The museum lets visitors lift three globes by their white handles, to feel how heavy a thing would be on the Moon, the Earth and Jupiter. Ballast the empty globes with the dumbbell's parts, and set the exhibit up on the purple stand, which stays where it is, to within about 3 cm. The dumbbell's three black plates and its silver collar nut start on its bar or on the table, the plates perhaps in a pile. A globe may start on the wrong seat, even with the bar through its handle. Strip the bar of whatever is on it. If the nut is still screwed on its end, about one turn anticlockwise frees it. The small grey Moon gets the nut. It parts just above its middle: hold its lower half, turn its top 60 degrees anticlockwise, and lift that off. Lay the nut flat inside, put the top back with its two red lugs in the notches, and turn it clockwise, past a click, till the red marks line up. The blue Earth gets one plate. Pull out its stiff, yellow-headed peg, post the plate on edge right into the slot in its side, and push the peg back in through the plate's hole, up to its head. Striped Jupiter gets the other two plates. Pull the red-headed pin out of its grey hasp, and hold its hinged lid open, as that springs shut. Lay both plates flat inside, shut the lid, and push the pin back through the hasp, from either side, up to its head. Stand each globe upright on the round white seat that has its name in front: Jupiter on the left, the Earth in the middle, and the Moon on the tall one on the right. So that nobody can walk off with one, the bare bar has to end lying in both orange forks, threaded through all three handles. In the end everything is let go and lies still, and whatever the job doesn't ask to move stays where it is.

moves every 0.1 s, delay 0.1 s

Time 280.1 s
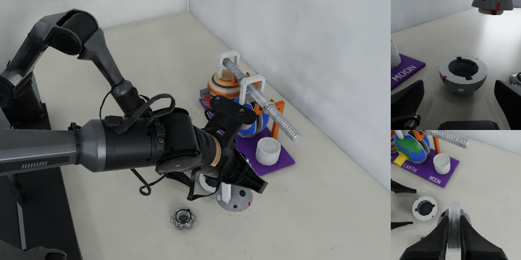C545 R517616343544578544574496433014 L501657374575528440438501422095

R503503496 L486483488517493510500
R502503496 L487487479517493515500
R502503497 L486491473517494518500
R502502497 L485495467514496521500
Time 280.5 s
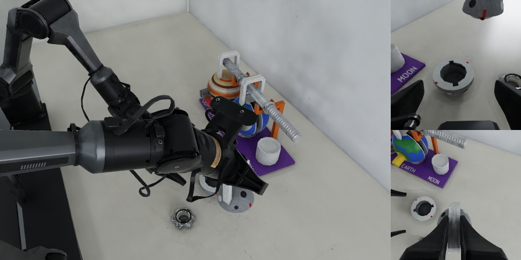C545 R517616342544578544574496432014 L497652369575545451442507419095

R502501498 L485497464512497522500
L483499465510498522465
L483501470508499520465
L484501475507499517479
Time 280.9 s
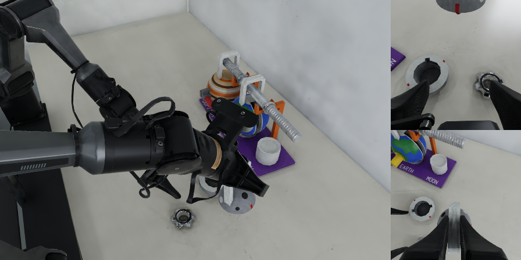C545 R517616342545578543573496432014 L493651358564567461444505418072

L490501484505499511500
L491504487504499509500
L491506489504500508500
L491506488504500508500
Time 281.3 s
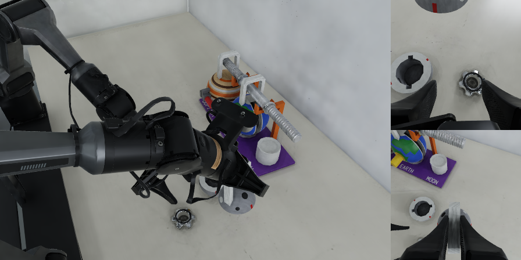C545 R517616342545578543573496432014 L490650353555576465444502417060

L492505489504500507500
L492504490503500507500
L493504491502500507500
L493504490502500506500
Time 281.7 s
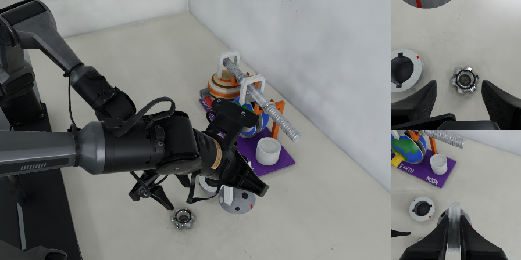C545 R517616342545578543573496432014 L488651350550580468444501417060

L493503490503500506500
L494503492502501504500
L495503495502500503500
L497503498
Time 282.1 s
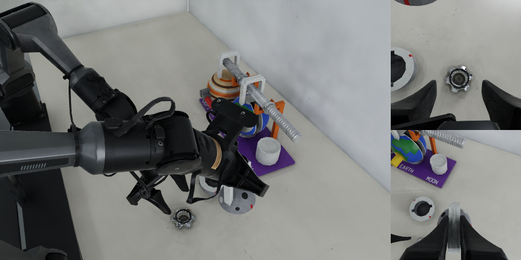C545 R517616342545578543573496432014 L487651347546583469445500417060

L497502498
L498502498
L498502498
L498501498
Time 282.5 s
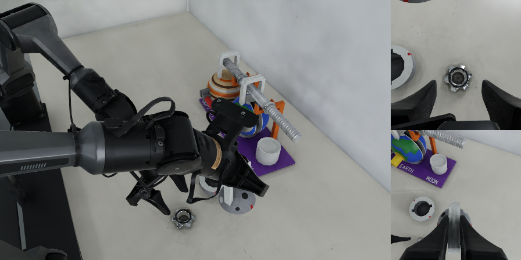C545 R517616342545578543573496432014 L486652347546584469445499416060

hold
hold
hold
hold
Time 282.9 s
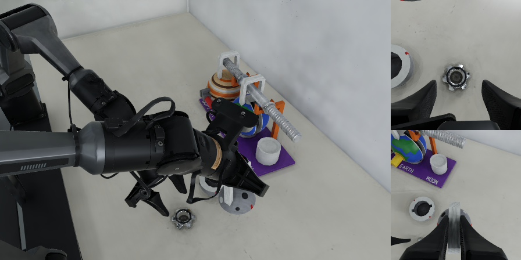C545 R517616342545578543573496432014 L486652347545584470445499416060

L505509499
L508516497
L510519497
L511516497
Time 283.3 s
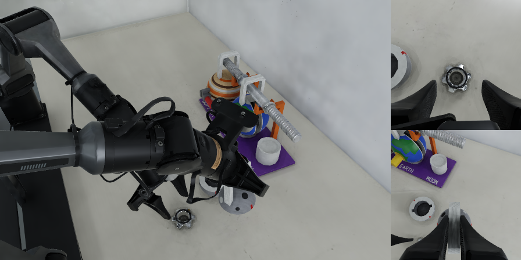C545 R517616342545578543573496432014 L487657346544585471445499417060

L512511498
L510504499498500498500
L509503498498500498500
L509502498
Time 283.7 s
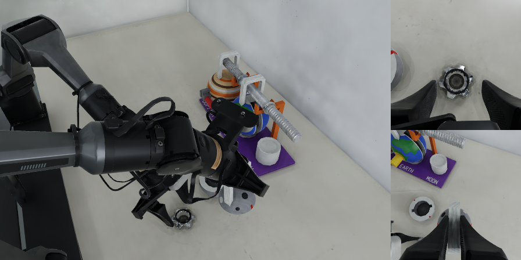C545 R517616342545578543573496432014 L488661345543585471445500417060

L509504498
L509504498
L509504498
L508502498
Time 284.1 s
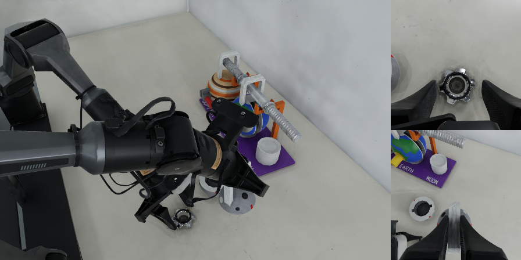C545 R517616342545578543573496432014 L489663344544585471444500417060

L506500499
L505498500
L505497500
L505497500
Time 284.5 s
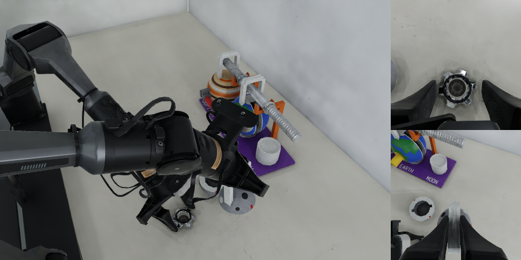C545 R517616342545578543573496432014 L490664344544585471444500417060

L505497500498499498460
L504497500498499499460
L502499500499500499460
L501499500500500500461
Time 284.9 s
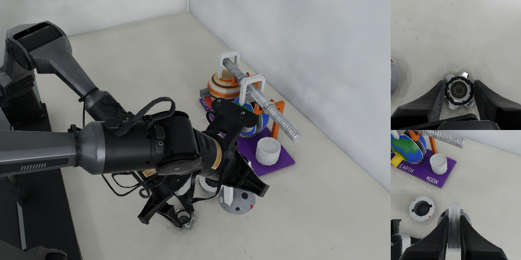C545 R517616342545578543573496432014 L491663344545584470445499417039

L501499500500500500461
L500499500500500500461
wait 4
L500485504
L500470509
L501465521
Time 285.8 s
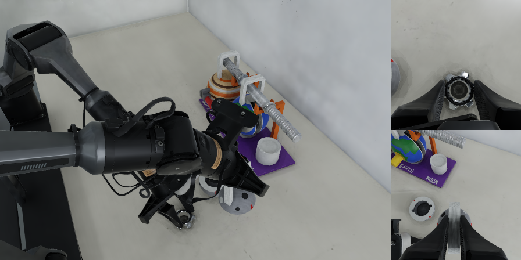C545 R517616342545578543573496432014 L491663345544585470445499417039

L502463531
L502469536
L510477536
L516483532
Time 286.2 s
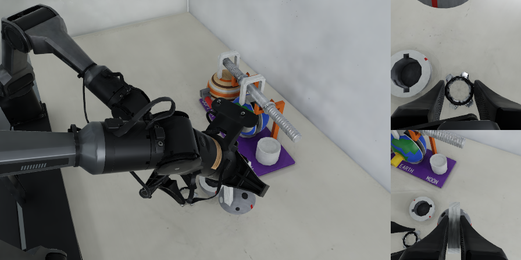C545 R517616342545578543573496432014 L494652355545584470445499416039

L519485527
L515486518
L513492514501501502490
L511498511502501504490
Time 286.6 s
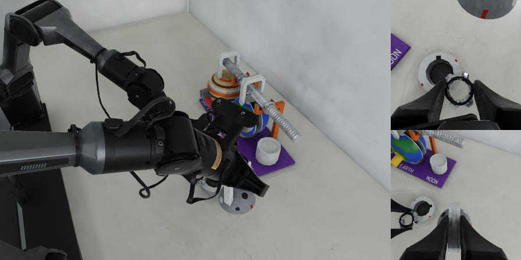C545 R517616342545578543573496432014 L500648363545584470445499416039

L509502510503501505490
L507503509502500505490
L506502508502500504490
L505501507501500503490
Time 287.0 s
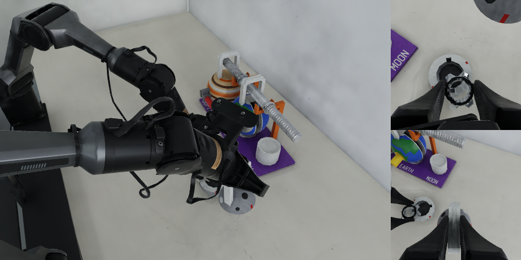C545 R517616342545578543573496432014 L503649366541587472445499416039

L504501506501500503490
L504501505501501503490
L504500505501501504490
L502500504501500503490
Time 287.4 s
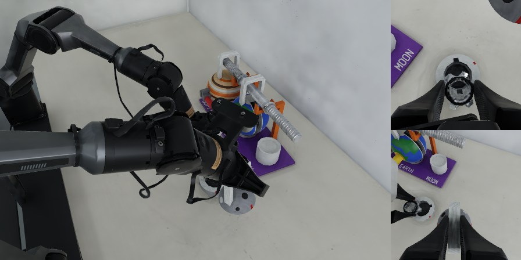C545 R517616342545578543573496432014 L505650368539588473445498416039

L500499502
hold
hold
hold
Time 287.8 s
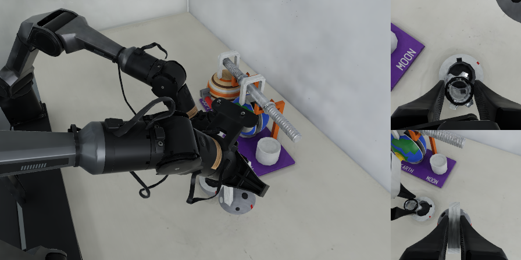C545 R517616342545578543573496432014 L506650369537589473445498416039

hold
L502500495
L505502490
L508504488
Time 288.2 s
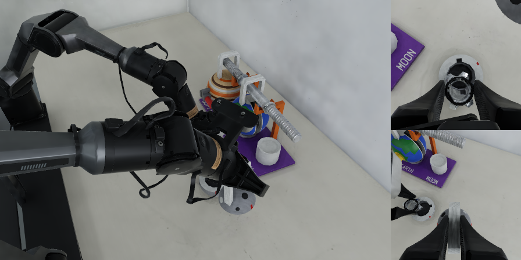C545 R517616342545578543573496432014 L507650369537589473445498416039

L507506486
L504504490
L501502494
L499500497
